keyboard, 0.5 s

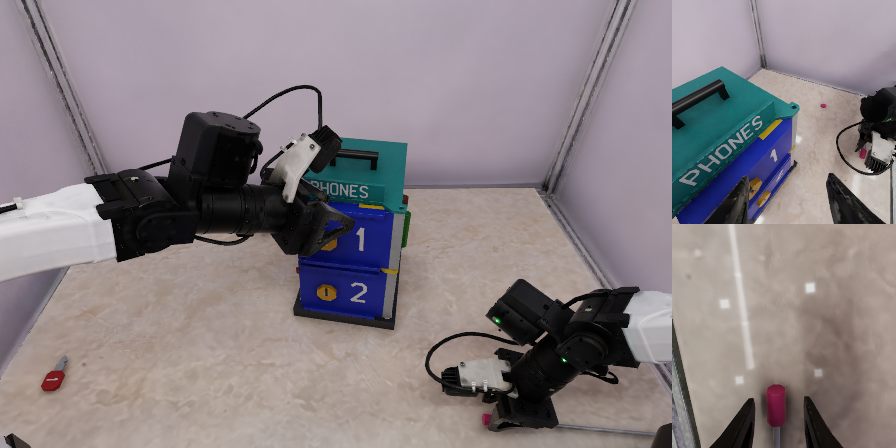R 239 635 312, -29 96 2, 7 0 100, 37. L -3 360 450, 78 41 48, 52 1 -85, 59. Camera 664, 0 65 76, 100 0 0

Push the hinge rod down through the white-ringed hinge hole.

R> a1 f1 w1
